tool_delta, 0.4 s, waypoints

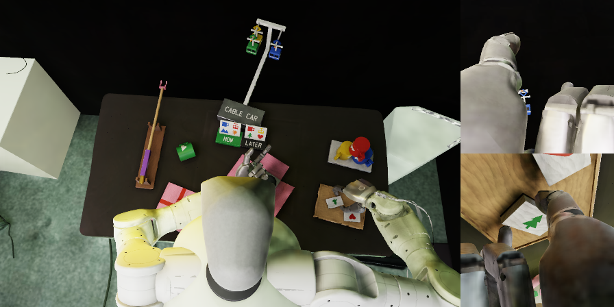R 402 1287 280, -25 97 -5, 23 0 -97, 42, tips -35 -71 202, -31 -119 201, -16 -76 100, 4 -80 92, 22 -87 79. L 92 1101 410, 34 -80 50, 77 54 34, 70, tips -44 66 199, -43 148 198, -12 79 98, 5 80 91, 25 86 80. Camera 1310, -1 94 34, 100 1 0

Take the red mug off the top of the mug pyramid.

R499500495500500500506t500501500i500499500m500500500 L500500500500500500503t500500500i500500500
